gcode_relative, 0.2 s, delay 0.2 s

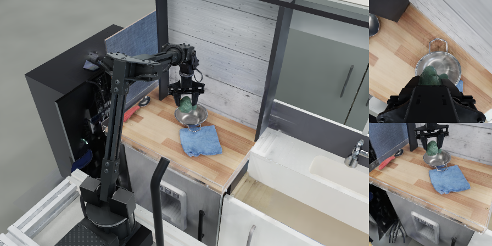R 384 75 78, 0 1 -100, 63 -78 -1, 34. Camera -265 -367 708, 61 42 -67, 57 -82 0

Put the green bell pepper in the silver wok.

G91 G1 X1.5 Y-2.6 Z-16.3 A0.3 B-0.2 C-1.2 S0.0
